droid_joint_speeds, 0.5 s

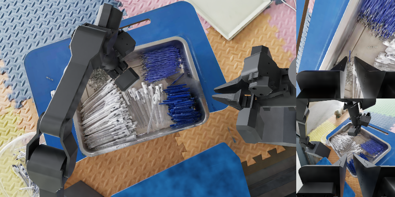R joints 1 70 73 -44 0 22, 169 -91 273, 37 67 -65, 70 -66 -29, 13. L joints 18 138 124 -70 3 33, 382 87 48, 5 -12 -99, -95 -33 -1, 14. Camera 137 81 761, 16 -7 -98, -38 -92 0

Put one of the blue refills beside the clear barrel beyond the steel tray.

[0.00, 0.00, 0.00, 0.00, 0.00, 0.00, 0.84, 0.01, 0.02, -0.03, 0.04, 0.02, 0.02, 0.84]
